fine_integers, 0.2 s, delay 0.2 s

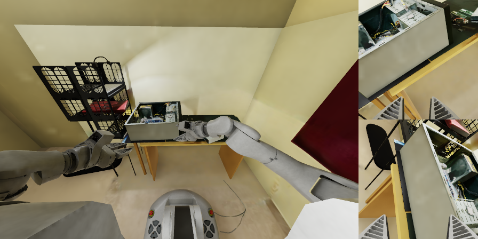R 374 33 257, 59 57 -58, 77 -18 61, 79. L 243 290 267, 75 -21 -63, -46 -84 -28, 34. Base. Camera -116 23 676, 84 -1 -55, -1 -100 0
37428,3266,25690,19076,19886,14285,7915,24255,28986,26742,-26600,8642,-13392,3381,0,0,0

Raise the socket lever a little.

37191,4474,26059,16439,22848,12306,8052,24649,29700,26607,-25907,10970,-12081,3480,0,0,0
